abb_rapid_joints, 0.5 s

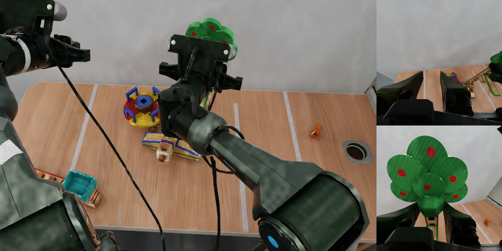R joints 39 82 -56 -79 50 99, 384 -44 259, 92 -20 -35, -22 -98 0, 46. L joints 33 72 -73 -42 57 51, 341 238 323, 82 -12 -56, -13 -99 3, 38. Camera -112 -31 712, 58 3 -81, 6 -100 0
T_ROB_R: MoveAbsJ [39.2,82.2,-56.1,-79.4,50.3,99.0], vmax, fine, tool0;
T_ROB_R: g_MoveTo 45.8;
T_ROB_L: MoveAbsJ [32.9,72.4,-72.9,-41.7,57.2,51.0], vmax, fine, tool0;
T_ROB_L: g_MoveTo 37.7;

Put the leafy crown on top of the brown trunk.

T_ROB_R: MoveAbsJ [39.2,83.3,-54.2,-81.4,49.4,102.4], vmax, fine, tool0;
T_ROB_R: g_MoveTo 0.1;
T_ROB_L: g_MoveTo 38.2;
